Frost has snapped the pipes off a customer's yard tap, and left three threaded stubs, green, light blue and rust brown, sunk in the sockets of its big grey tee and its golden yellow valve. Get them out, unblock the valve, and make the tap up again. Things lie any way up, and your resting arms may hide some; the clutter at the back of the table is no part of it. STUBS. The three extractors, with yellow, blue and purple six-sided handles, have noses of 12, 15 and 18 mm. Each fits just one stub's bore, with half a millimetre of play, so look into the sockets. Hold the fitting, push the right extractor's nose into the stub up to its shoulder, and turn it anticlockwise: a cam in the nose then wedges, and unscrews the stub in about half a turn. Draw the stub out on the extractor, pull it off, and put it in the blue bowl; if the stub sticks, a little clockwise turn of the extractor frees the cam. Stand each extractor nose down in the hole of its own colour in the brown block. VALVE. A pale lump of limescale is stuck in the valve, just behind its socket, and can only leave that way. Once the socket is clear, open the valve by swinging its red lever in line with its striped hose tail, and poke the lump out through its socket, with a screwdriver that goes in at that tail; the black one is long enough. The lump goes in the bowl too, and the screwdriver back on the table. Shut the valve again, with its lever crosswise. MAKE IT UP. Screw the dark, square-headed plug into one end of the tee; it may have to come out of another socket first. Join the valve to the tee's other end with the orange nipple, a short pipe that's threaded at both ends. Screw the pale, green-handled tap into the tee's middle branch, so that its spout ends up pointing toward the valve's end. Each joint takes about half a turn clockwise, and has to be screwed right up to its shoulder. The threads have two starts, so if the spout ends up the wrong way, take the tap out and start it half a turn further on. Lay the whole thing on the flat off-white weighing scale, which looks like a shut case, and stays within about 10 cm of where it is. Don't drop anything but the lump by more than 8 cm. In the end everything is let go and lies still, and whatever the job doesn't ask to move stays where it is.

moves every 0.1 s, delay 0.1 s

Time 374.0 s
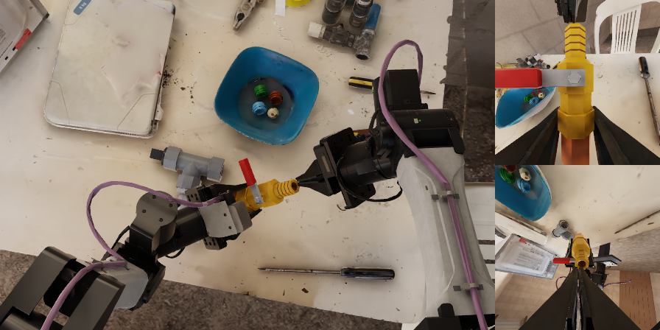C576 R519702295433574495536527411002 L502724293585532542535526410040

hold
hold
R500501500500500500540
R500500500500500500540
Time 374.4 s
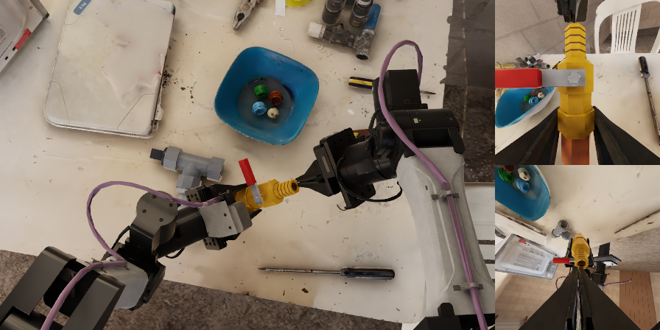C576 R519702295433574495536527411011 L502724293585532542535526410040

R500500500500500500537
R500500500500500500518
R500500500500500500509
hold
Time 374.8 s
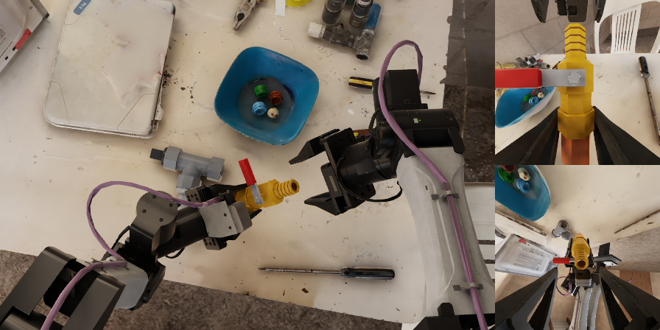C576 R519702295433574495536527411058 L502724293585532542535526410040

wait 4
R497504499499500501500
R494508498498500502500
R488515496497500503500
R485521494496500504500
R481524495497500504500
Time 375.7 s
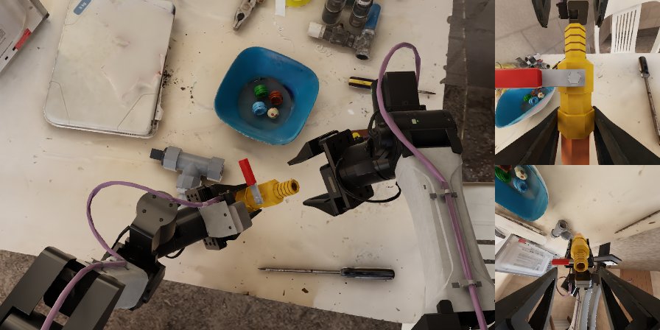C576 R518704295432573494536526410058 L502724293585532542535526410040

R480521497499500503500
R483516500
R485512502
R488510502
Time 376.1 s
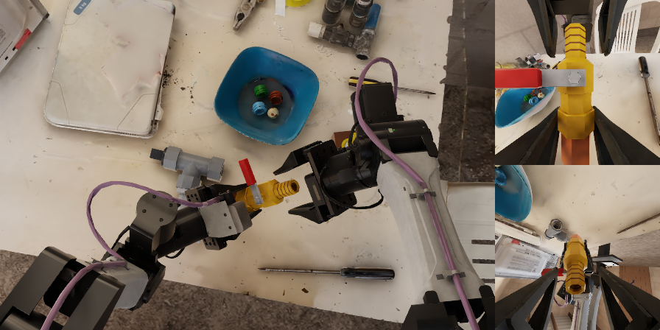C576 R513710293431572491536524410058 L502724293585532542535526410040

R489510501
R490509500
R491509500
R491508500
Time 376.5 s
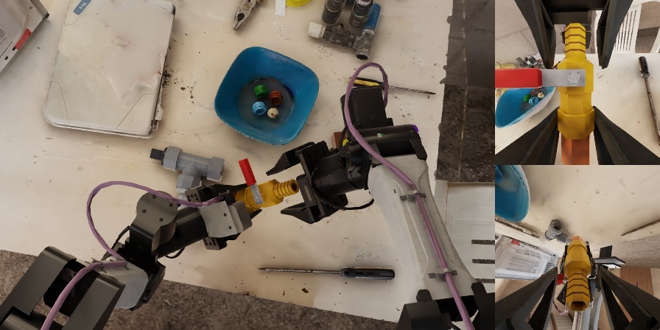C576 R510713293431572492535525410058 L502724293585532542535526410040

R491509499
R492508499
R494507498
R496505499
